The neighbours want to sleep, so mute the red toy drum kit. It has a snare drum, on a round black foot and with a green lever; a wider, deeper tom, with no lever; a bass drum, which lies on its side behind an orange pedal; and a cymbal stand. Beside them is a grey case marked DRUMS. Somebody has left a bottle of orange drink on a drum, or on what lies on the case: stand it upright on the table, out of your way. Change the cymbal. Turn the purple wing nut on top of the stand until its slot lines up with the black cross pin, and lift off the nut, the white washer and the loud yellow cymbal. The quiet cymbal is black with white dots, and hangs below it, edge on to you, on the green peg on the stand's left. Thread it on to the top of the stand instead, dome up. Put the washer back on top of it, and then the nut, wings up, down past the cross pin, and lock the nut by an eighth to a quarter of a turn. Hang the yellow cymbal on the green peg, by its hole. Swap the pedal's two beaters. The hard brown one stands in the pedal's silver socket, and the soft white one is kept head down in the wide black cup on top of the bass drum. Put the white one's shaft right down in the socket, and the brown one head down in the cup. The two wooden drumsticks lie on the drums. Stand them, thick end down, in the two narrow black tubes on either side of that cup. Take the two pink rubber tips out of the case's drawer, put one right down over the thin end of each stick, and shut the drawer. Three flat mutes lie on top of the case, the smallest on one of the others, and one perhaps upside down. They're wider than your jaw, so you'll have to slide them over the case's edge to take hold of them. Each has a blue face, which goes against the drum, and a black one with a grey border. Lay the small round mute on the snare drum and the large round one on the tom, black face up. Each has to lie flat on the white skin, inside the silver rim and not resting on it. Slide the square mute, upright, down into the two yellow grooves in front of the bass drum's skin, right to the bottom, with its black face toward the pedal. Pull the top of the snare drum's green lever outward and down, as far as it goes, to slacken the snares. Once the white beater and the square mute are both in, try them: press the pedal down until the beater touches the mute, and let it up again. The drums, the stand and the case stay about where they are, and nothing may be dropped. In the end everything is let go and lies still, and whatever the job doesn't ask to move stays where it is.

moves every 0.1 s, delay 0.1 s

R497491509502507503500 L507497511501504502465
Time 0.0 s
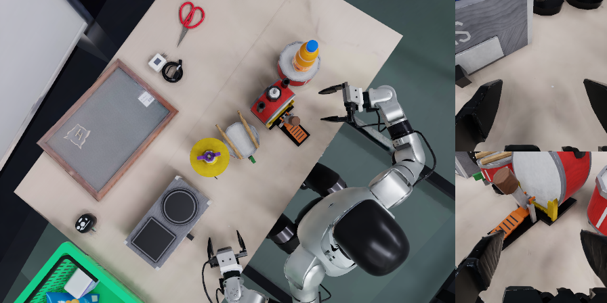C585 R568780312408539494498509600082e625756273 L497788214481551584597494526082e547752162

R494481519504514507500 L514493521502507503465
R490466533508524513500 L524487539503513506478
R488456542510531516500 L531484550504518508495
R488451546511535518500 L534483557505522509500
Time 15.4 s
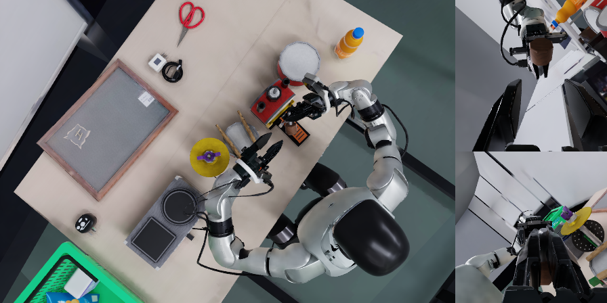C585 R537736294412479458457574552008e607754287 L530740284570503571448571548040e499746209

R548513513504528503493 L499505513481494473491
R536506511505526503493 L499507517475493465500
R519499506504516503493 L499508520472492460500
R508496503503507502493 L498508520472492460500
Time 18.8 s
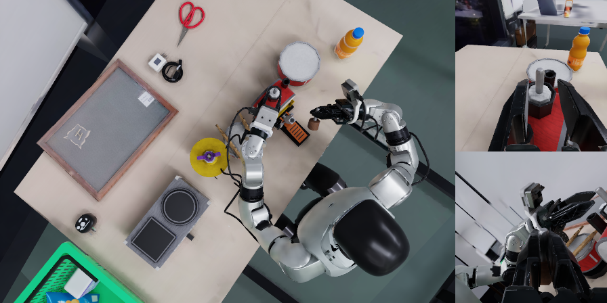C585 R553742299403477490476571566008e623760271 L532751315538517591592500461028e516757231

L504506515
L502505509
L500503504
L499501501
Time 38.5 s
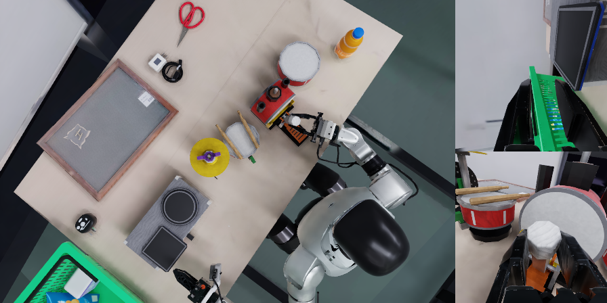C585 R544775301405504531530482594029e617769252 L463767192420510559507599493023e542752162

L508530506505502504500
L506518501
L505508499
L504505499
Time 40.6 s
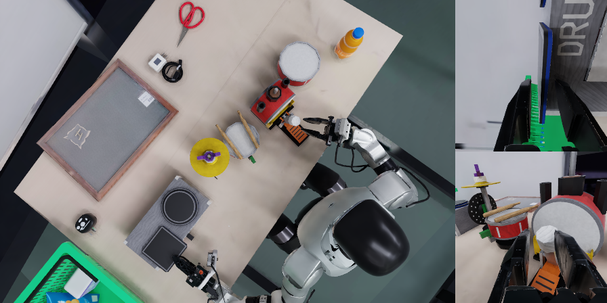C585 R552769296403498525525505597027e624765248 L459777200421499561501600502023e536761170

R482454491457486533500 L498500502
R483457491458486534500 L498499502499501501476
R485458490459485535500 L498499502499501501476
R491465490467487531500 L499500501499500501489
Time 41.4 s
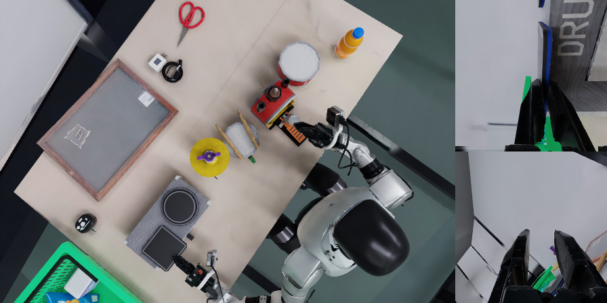C585 R544743291416449519467575557027e614770250 L458777200421501562500600499006e536760169

R500496501 L532462535501515508495
R500497501 L539460548500520510495
R500497501 L541461551500522510495
R500498500 L541463553500523510495
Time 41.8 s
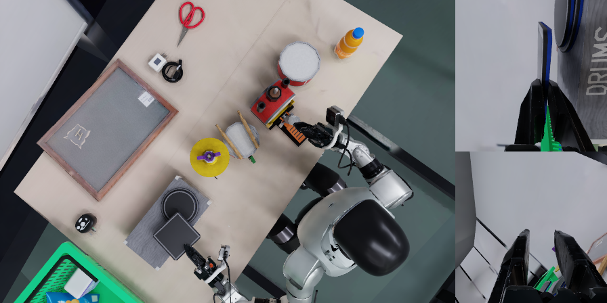C585 R544742291417448518465575556027e614770250 L469766212434498575493600497006e541759167

L541465554500523509495
L541466555500523508495
L541466555501524507495
L540468555502523506495
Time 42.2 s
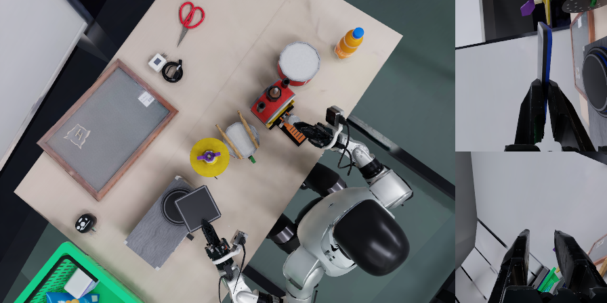C585 R544742291417447519465575556027e614770250 L483754231458494591482598498006e539758167

L540470555503523505495
L540473556505522505495
L541476556506521504495
L542480556508519504495
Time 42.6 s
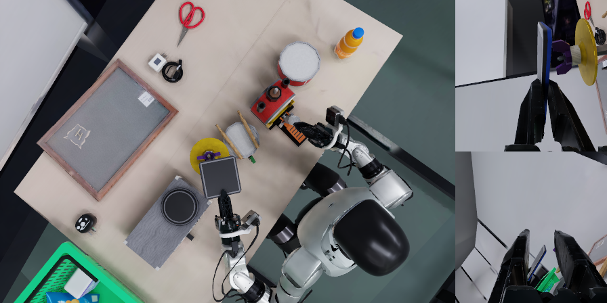C585 R544742291417447519465575556027e614770250 L494745249482489598474596506006e530760171

L542484556509518505495
L543488556512516506495
L544491557513514506495
L545495556516510508495
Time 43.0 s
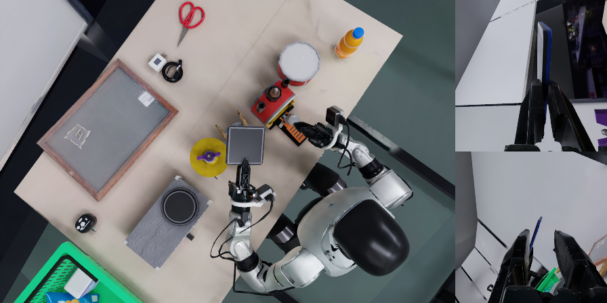C585 R544742291417447519465575556027e614770250 L510736272508474596470591528006e521767189

L547497556519508510495
L542500547518505510495
L537501538516504510495
L524500521510502506495
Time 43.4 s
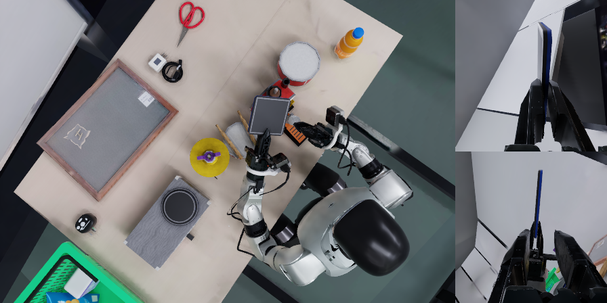C585 R544742291417447519465575556027e614770250 L523735290519455587465580548006e525772208

L513498510505502504495
L508495502503502502495
L507494501503502501495
L507493501502502501495
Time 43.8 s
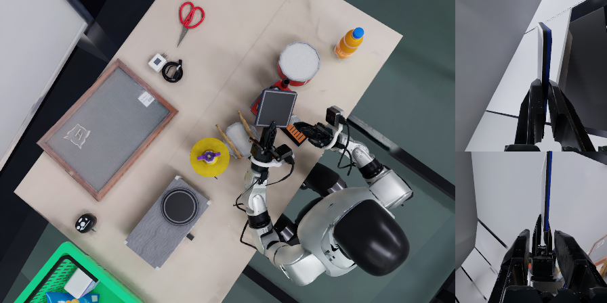C585 R544742291417447519465575556027e614770250 L526736294521452586462577552006e526772212

L506493500502502501495
L505494500
L504496499
L503497500
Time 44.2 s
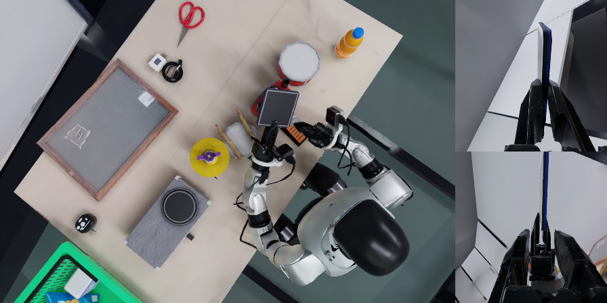C585 R544742291417447519465575556027e614770250 L528735294522452585462576553006e526771212

L502498500
hold
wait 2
R494496502
R488492503499499501500
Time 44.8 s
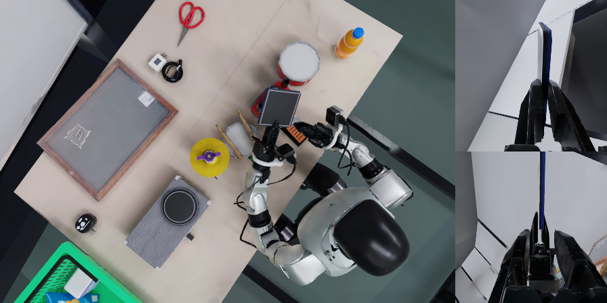C585 R544742291417447519465575556027e613770250 L528735294523451584462576554006e526771212

R484489504
R483489504
R484491503
R485491503
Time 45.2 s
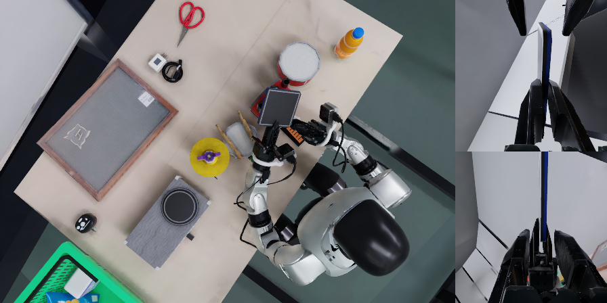C585 R539738292418446518463575555027e610771253 L528735294523451584462576554006e526771212

R491495502
R496498501
hold
hold
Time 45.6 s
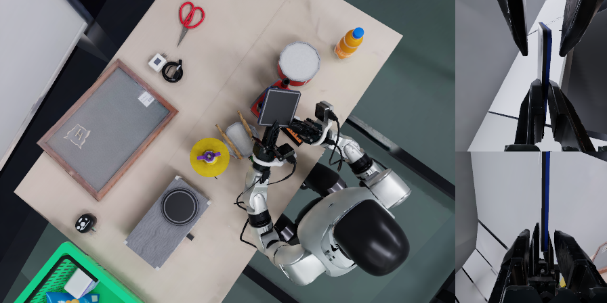C585 R536736293417447518464575555027e607772255 L528735294523451584462576554006e526771212

R500500500500500501473
R500500500500500501473
R500500500500500500487
hold
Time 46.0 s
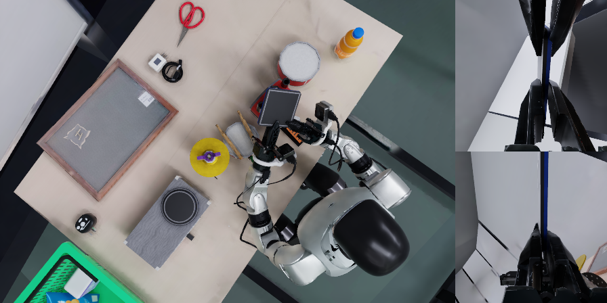C585 R536736293418446519463575555006e607772255 L528734294523451584462575554006e526771212

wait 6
L500500500500500500516
L500500500500500500516
L500500500500500500512
hold
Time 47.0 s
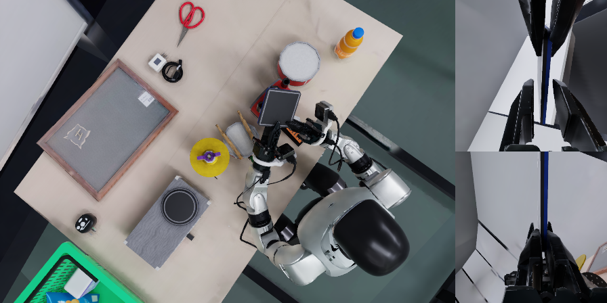C585 R536736293418447519463575555006e607772255 L528734294523451584462575554019e526771212

hold
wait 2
L497505491
L495511482
L487509470493502498500
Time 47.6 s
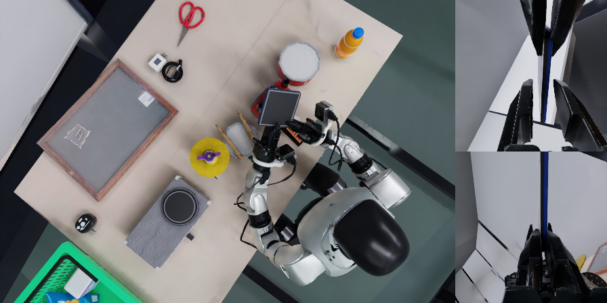C585 R536736293418447519464575555006e607772255 L528735292523451584463575554020e526771210

L481504463486503496500
R500501501507496494495 L477490457473505493500
R500502503514492488495 L476480455463505491500
R501505505524487479495 L479476446456506489500
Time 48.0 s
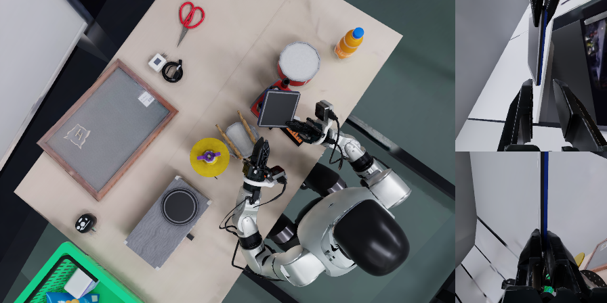C585 R535736292415449513465573558006e608770259 L520737280522472594466588534020e519767196

R504508508529484474495 L482478438454506487500
R507510511532481471495 L485481444463507486500
R510510513532481471495 L488480454473508486500
R512512516533482471495 L490485474488504490500
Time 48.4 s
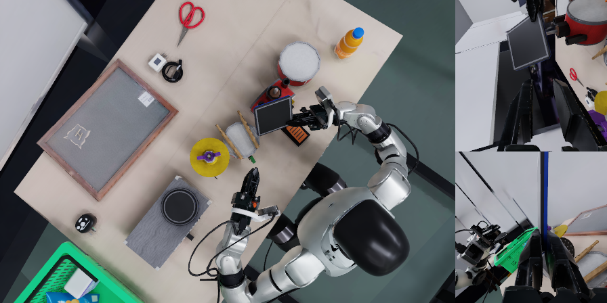C585 R536738293405481477470557577006e615758279 L515732260529521593478596486020e507747180

R513514516533482471495 L492489487496501495500
R513515519533481470495 L494494496
R514515521534481470495 L494497498
R515516524534482470495 L493498499
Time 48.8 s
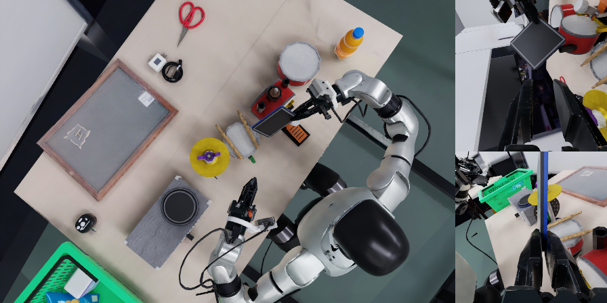C585 R539742295417528452461531587006e612739293 L514730256534525591483596480020e506742178

R516517525535482470495 L494498499
R515516527535482470495 L495499499
R514514529535482471495 L497499499
R512512530533484473495
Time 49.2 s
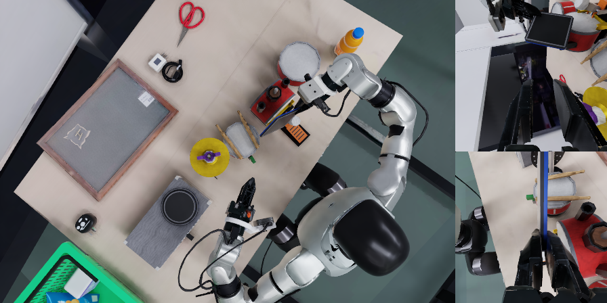C585 R544747300448573456443509582006e603724298 L513729255533525591483596479020e506741177

R511511528530485475495
R509523526523489481495
R505533523518492485495
R500533517511496493495
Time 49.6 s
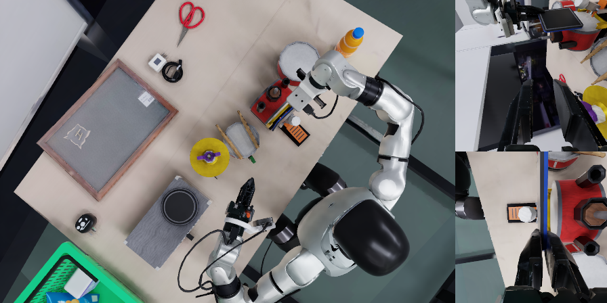C585 R547754307480595476429503570006e596714298 L512729255533525591484596479020e506741177

R496526513507499499495e495503501
R495511510504501503495e499498500
R495501506502502503495
R495494506502502504495
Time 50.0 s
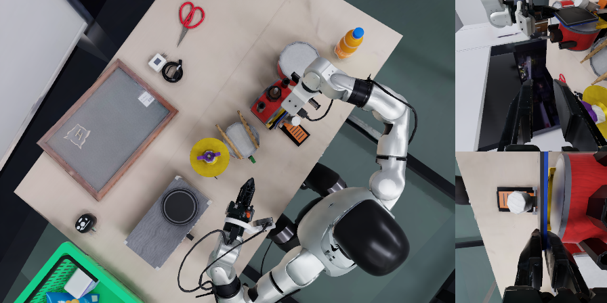C585 R548765310487597482426503567006e594716299 L512729255533525591484596479020e506741177

R495492506502502504495
R494491506502502504495
R494491506502502504495
R495492505502502503495
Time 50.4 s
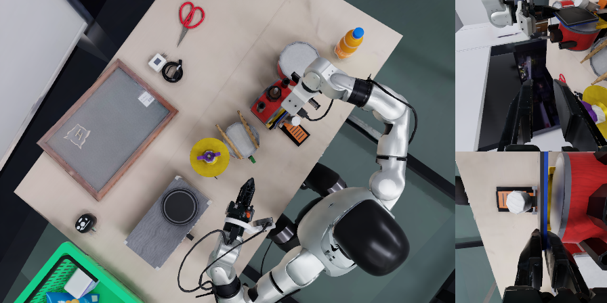C585 R548765310487597482426502567006e594716299 L512729255533525591484596479020e506741177

R497495503
R499497502
hold
hold
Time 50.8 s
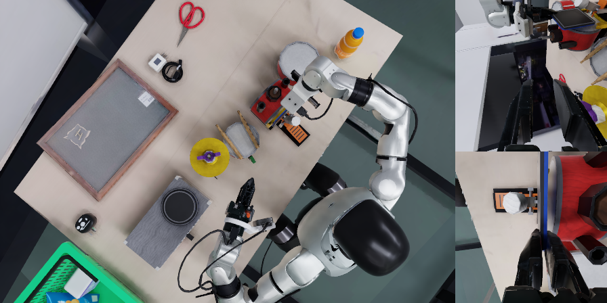C585 R547763311484597483427500568006e593716298 L512729255533525591484596479020e506741177

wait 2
R499503504500501501495
R498506507
R497509507500501501495
R497511506499501501495
R499512503
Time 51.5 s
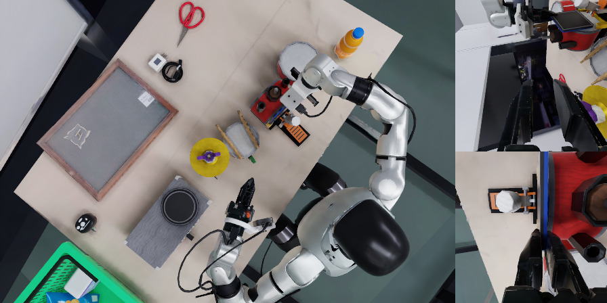C585 R546764313482597483428499570006e593717299 L512729255533525591484596479020e506741177

R500514501
R500510499
R499506499e498497500
R499503499e498496499
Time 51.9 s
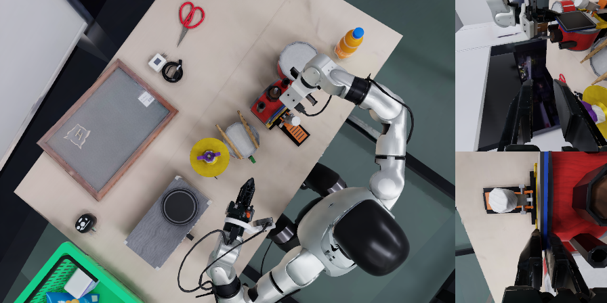C585 R546767314481597483429498571006e593718299 L512729255533525591484596479020e506741177

R500503498
R500503499
R500501499
hold
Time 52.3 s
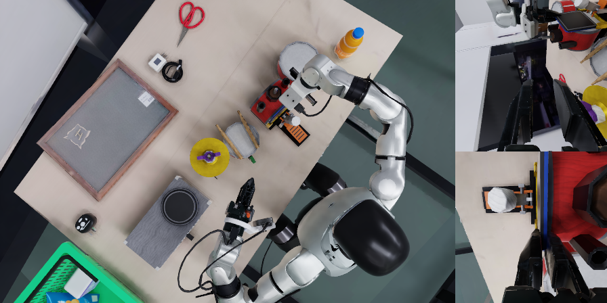C585 R546768314482597484429498570006e592717299 L512729255533525591484596479020e506741177

hold
R500501499500500499514
R500501499500500500509
R500500499500500500506
hold
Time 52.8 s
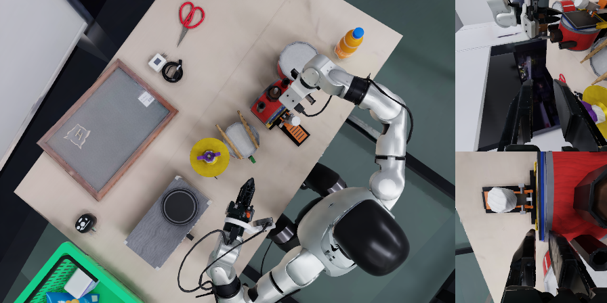C585 R546768314482597484429498570015e592717299 L512729255533525591484596479020e506741177

hold
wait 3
R502489502
R504478504501499500500
R490480485507484504506
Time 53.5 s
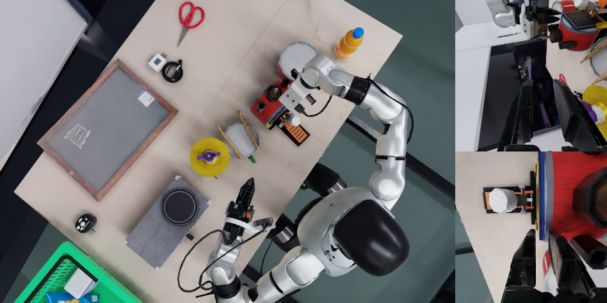C585 R546766314482597484429498570015e592717299 L512729255533525591484596479020e506741177

R476487465512468507506
R461498450516455507500
R454503448518452507500
R450508449519452506500
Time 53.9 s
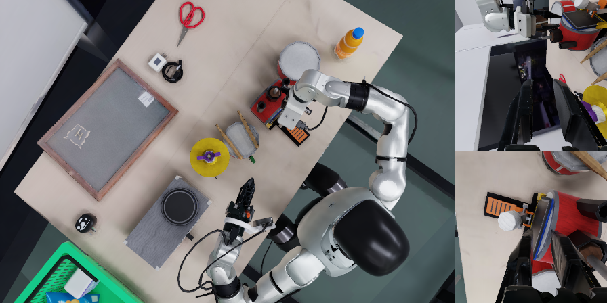C585 R538762302480597488408486538020e590714298 L512729255533525591484596479020e506741177

R451509453520453506500
R452512454520453506500
R453514455520453506500
R462513463517460506500
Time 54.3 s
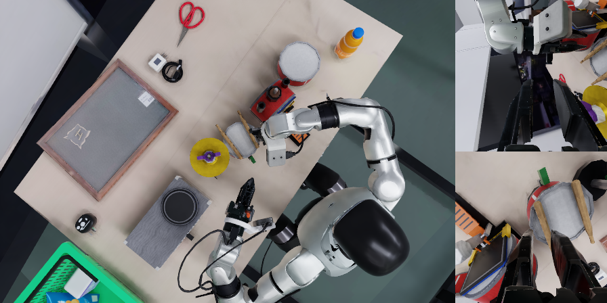C585 R523765285478597495404477482020e576715295 L512729255533525591484596479020e506741177

R471511472515468505500
R484506489509483504500
R493502498505493502500
R498500504
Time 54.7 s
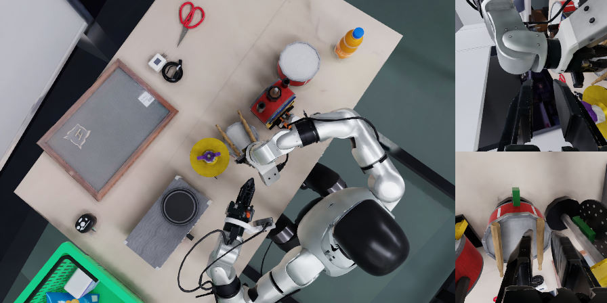C585 R512770272473596500423478441020e564716288 L512729255533525591484596479020e506741177

R499500503
R499500503
R499500502
R499500502
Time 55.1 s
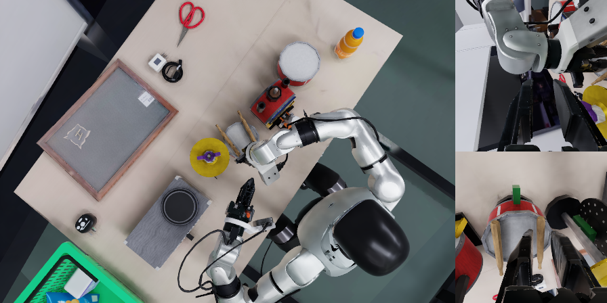C585 R511770273473596501423479440020e564716288 L512729255533525591484596479020e506741177

hold
hold
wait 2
R496509502
R492519504501500500500
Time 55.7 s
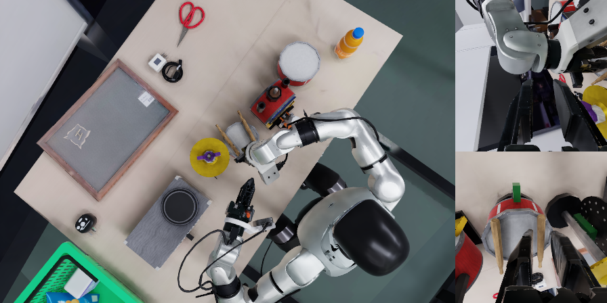C585 R511770273472596501423479440020e564717288 L512729255533525591484596479020e506741177

R491525504
R492526504
R496517503
R499508502
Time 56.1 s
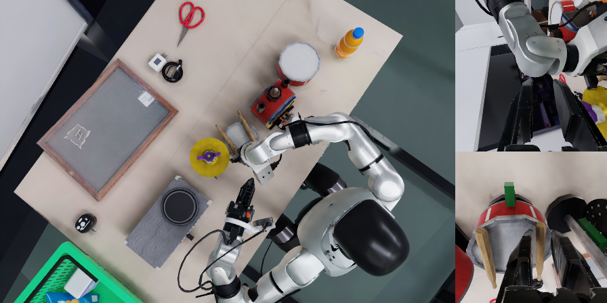C585 R508778274472596502423479440020e561721286 L512729255533525591484596479020e506741177

R500502501
hold
R501502500500500500480 L500500504497501490510
R501502499500500500480 L500499507495501480510
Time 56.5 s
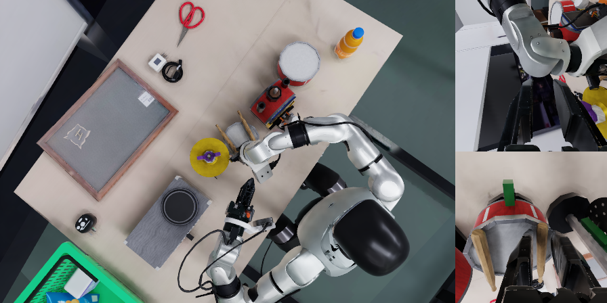C585 R508779275472596502423479440015e561721286 L512729255533525591484596479022e506741178

R501502499500500500490 L500498513491502464505
R501501500500500500491 L500497516489502454500
R501491500500499500491 L499497518487501447500
R501481501 L499498519487500446500
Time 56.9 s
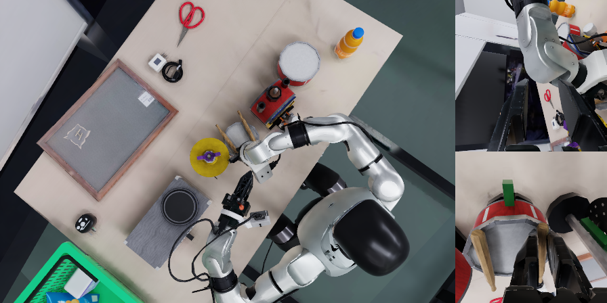C585 R508779274472596503423479440011e562721287 L513728259544518588523592469029e504738180

R502462507500487509491 L499499520486499446500
R503448513499476518491 L499499521486498446500
R507449514501468529491 L499501522486498446500
R509455508503465535491 L501501523486498447500
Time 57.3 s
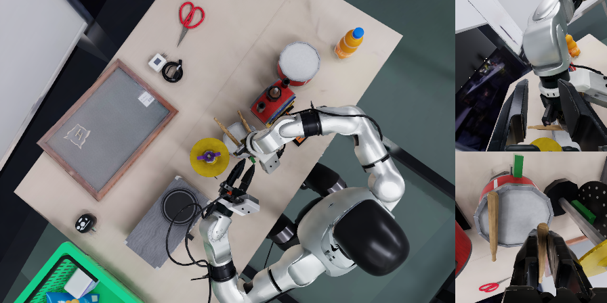C585 R509766280458591497437469429011e569716291 L512727266548501588574553459029e502740184

R510462502506467540491 L500502525486499448500
R509465498507469542491 L500502527485499449500
R507466496508472545491e549525508 L499503524487499457500
R505464496508474548491e541529503 L499504520488499465500
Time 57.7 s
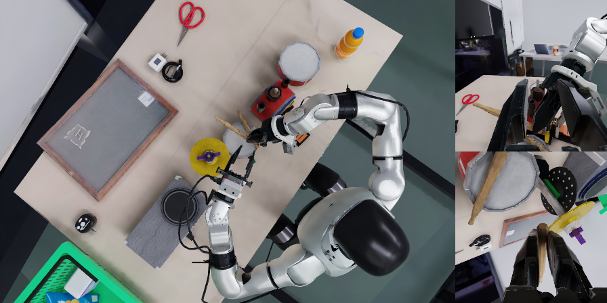C585 R512756284426563479483452414011e589717298 L512727275541486590591493458029e501744190

R504461497508475549491 L500502512493500480500
R503455499509476551491 L502499505498501492500
R503461500507480543491 L502498501
R503468503506486536491 L503497501
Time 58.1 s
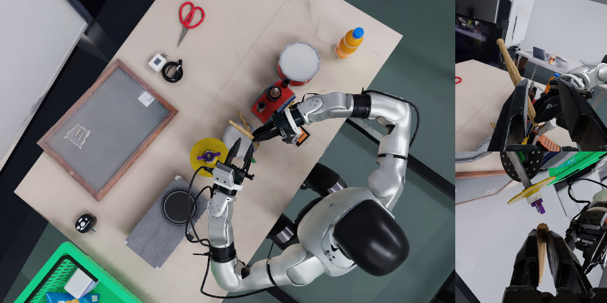C585 R513746284412518457533459415011e600728299 L511728279536485592586468461029e500746193

R501478501504492521491 L503496501
R501487501503497511491 L503496501
R500491501502499504491 L502497500
R500493500 L502498500
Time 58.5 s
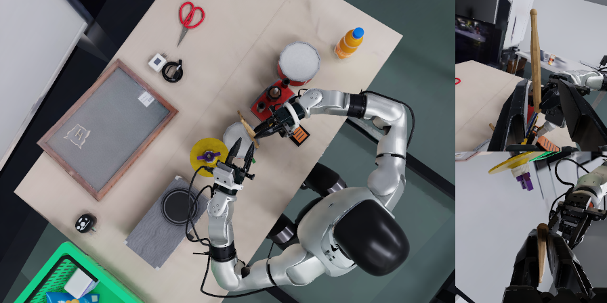C585 R514740284414499449549471418011e599732298 L512728279536485592586468461029e500746194

R499494500 L501498500
R499494499
R500495499
R500497499
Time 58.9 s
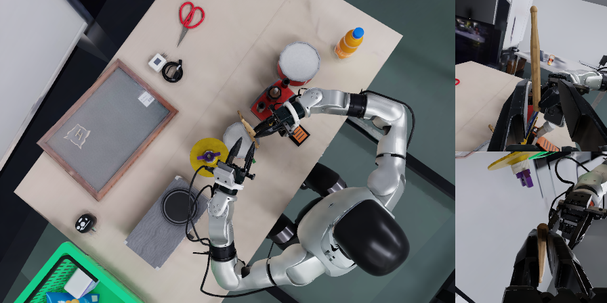C585 R513739285414498449549472418011e599732298 L512727279537484592586468460029e500746194

R500498499
hold
hold
L502501510499501499500
L504501519499502498500
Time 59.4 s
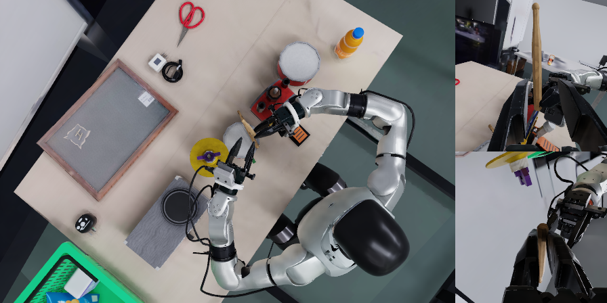C585 R513739284414498449550473418011e599732298 L512727279537484592586469460029e500746194

L505503525498501498500
L505506525497500499500
L503506516
L501506508
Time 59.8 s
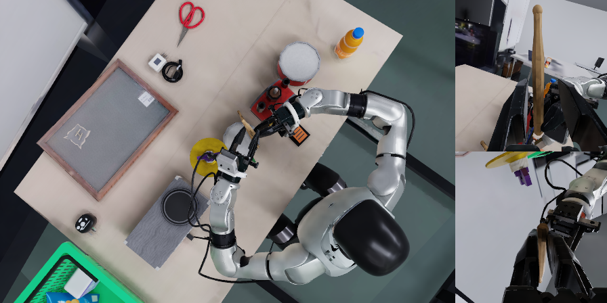C585 R513739284414498449550473418011e599732298 L515725287539482590584468457029e499747202

L499506502
L500503501
L500503501499500500471
L500503501499500500471
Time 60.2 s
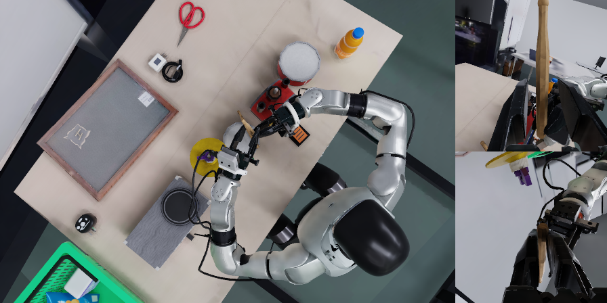C585 R513739284414498449550473418011e599732298 L515726288539483591585467458023e499747203

L499502501499500500484
L501501500499500500491
L501501500499500500491
L501501500499500500491
